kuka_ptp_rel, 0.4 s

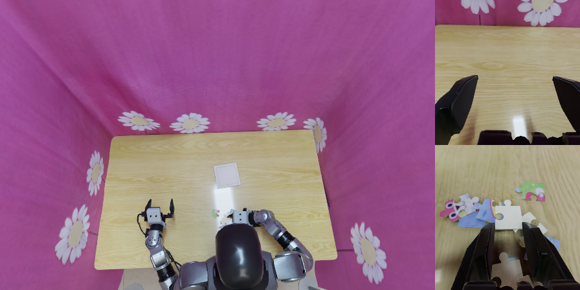R joints -16 -27 30 -14 -5 19 56, 178 2 13, 5 81 -59, 100 -9 -3, 28. L joints 7 23 33 -26 -25 32 -27, 271 278 99, 94 -9 -31, -9 -100 2, 82. Camera 53 55 1151, 39 -3 -92, -9 -100 -1

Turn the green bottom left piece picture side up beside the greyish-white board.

R: PTP_REL {A1 -7.66, A2 -4.30, A3 6.61, A4 -12.77, A5 -9.96, A6 14.54, A7 3.19}
R: GRIP(16.3)
